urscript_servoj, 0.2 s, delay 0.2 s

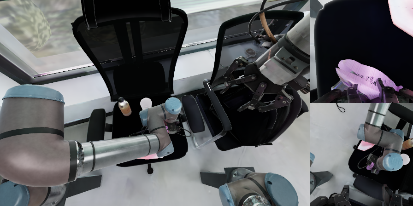R joints 102 -112 87 -66 -79 69, 258 -259 643, -2 17 -98, 83 56 8, 61. L joints 18 -48 86 -128 -90 -77, 335 -122 148, 0 0 -100, -8 100 0, 36. Camera 88 -30 950, 47 -2 -88, -3 -100 0
servoj([1.7863, -1.9494, 1.5156, -1.1557, -1.3874, 1.2022]) # right
rq_move(77) # right
servoj([0.3092, -0.8312, 1.4989, -2.2332, -1.5783, -1.3368]) # left
rq_move(150) # left

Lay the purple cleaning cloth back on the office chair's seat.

servoj([0.3093, -0.8728, 1.4944, -2.1863, -1.5766, -1.3178]) # left
rq_move(93) # left
